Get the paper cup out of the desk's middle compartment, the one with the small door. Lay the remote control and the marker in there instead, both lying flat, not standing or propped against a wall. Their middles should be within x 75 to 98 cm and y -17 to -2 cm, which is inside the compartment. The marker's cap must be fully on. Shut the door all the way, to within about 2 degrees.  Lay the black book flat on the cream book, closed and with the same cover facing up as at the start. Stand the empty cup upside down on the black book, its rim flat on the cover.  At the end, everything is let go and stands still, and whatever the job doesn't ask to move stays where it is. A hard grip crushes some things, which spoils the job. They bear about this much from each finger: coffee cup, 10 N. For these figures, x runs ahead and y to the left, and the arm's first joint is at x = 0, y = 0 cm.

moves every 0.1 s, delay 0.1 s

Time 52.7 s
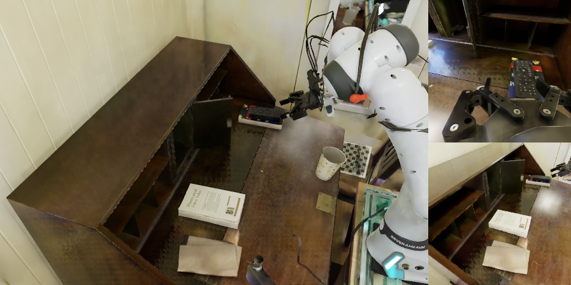C542 R568701526413548513514498599089e592594429

R507514521497504501500
R505514518497503501500
R504513517498503501500
R503512516498502502500
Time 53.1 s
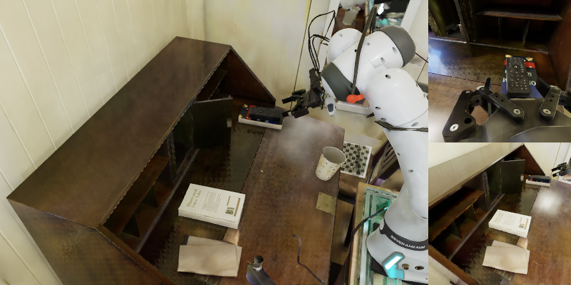C542 R571702530414548515516498599089e593596432

R503512516498502502500
R504512515498503502500
R502512513498503501500
R500511510498502501500
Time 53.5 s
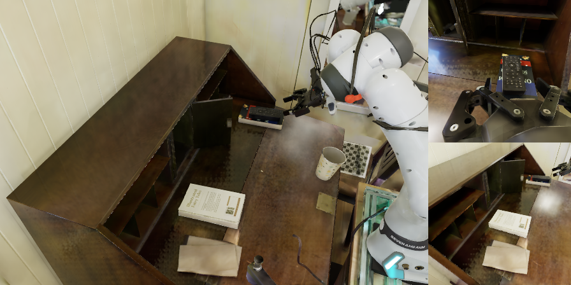C542 R573702533414548516517498598089e593598434

R498511508
R498511508
R498511507
R499511507
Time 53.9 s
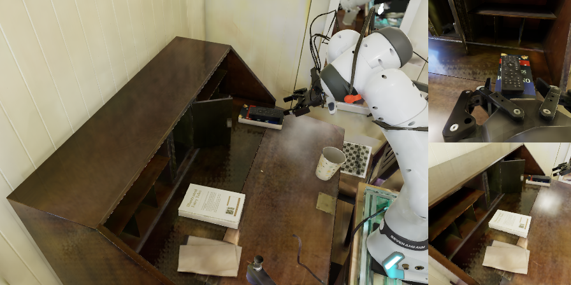C542 R573702533414548516518498598089e593598434

R499510506
R500507504
R500503503
hold
